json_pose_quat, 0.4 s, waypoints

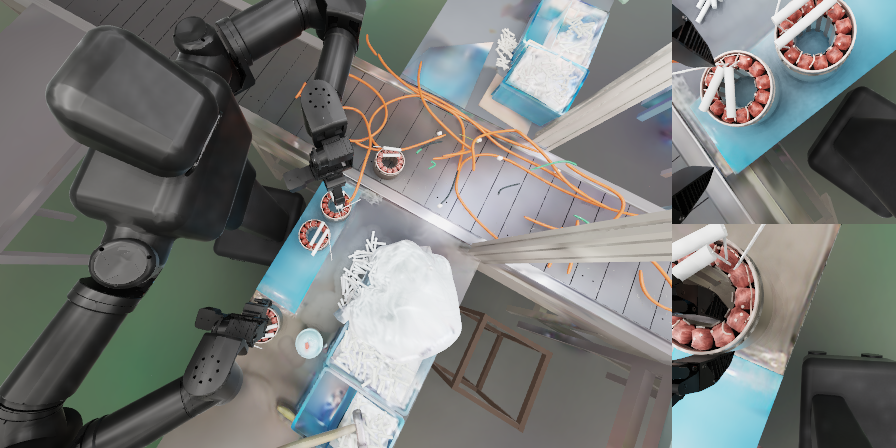R 177 -345 45, 0 1 -100, -5 100 1, 28. L 307 85 112, 0 0 -100, -55 84 0, 94. Camera 371 -159 825, -4 18 -98, 98 21 0
{"right": {"position": [0.177, -0.345, 0.045], "rotation": [0.002, 0.026, -1.000, -0.003], "gripper": 0.028}, "left": {"position": [0.307, 0.085, 0.112], "rotation": [0.001, 0.285, -0.959, -0.001], "gripper": 0.094}}

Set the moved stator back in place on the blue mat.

{"right": {"position": [0.212, -0.268, 0.043], "rotation": [-0.016, 0.030, -0.999, -0.001], "gripper": 0.000}}
